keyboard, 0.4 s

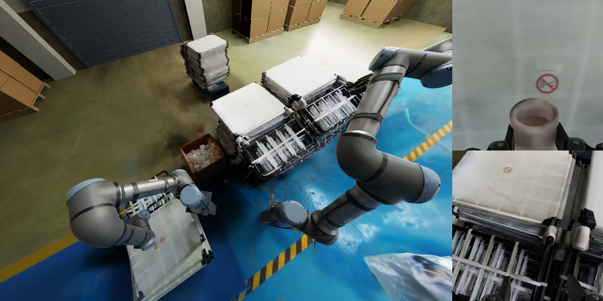R 625 474 632, -46 80 39, 64 0 76, 60. L -631 1115 -115, 22 92 -31, 80 1 60, 44. Camera 1592, -6 86 51, 100 7 0

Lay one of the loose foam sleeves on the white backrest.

R> x1 L> d5 f35 s21 x20
